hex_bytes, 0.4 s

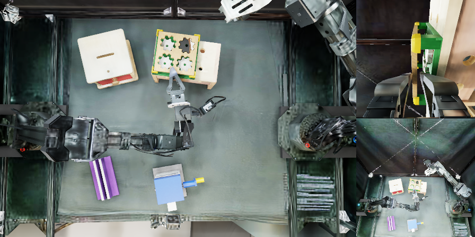R 155 583 289, -15 99 8, -84 -8 -54, 0. L 0 725 183, -9 -2 100, 0 100 2, 13. Camera 884, 2 100 6, 100 -2 0

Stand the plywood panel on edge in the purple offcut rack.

80480B8047F38057FEFFF8017F47F87FF80A803FFF
